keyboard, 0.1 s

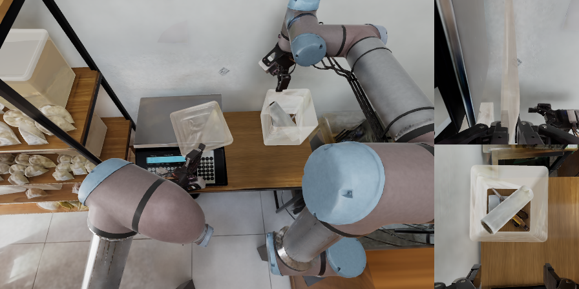R 226 663 575, 0 100 0, 2 0 -100, 78. L -56 761 347, 50 1 87, 1 -100 1, 8. Camera 1018, 0 90 43, 100 0 0

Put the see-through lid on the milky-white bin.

R> x1 L> d24 r5 w4 e1 x8
